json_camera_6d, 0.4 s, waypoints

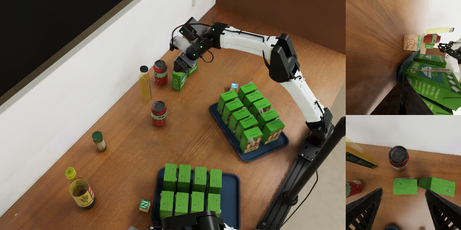R 34 -212 1315, -45 27 85, 49 -72 49, 83. L -42 359 1071, 6 -46 88, 5 -88 -46, 0. Camera 1101, 0 -58 -82
{"right": {"position": [0.034, -0.212, 1.315], "rotation": [-0.746, -0.636, -0.199, 0.488, -0.725, 0.487], "gripper": 0.083}, "left": {"position": [-0.042, 0.359, 1.071], "rotation": [-0.997, -0.070, 0.035, 0.046, -0.884, -0.465], "gripper": 0.000}}

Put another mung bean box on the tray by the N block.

{"right": {"position": [0.027, -0.205, 1.340], "rotation": [-0.747, -0.626, -0.223, 0.459, -0.728, 0.510], "gripper": 0.084}, "left": {"position": [-0.032, 0.375, 1.082], "rotation": [-0.994, -0.083, 0.077, 0.047, -0.921, -0.388], "gripper": 0.000}}
